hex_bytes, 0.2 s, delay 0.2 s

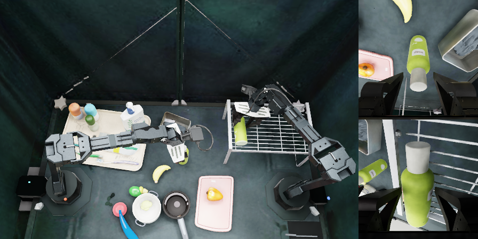R 260 1124 523, -34 92 -21, 94 35 3, 54. L 31 1171 436, 37 93 7, -19 0 98, 54. Camera 1304, 1 90 44, 100 -1 0

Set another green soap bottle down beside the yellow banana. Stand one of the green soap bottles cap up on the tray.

7FD7FC8018008008006F38017EF8007FA80980A711
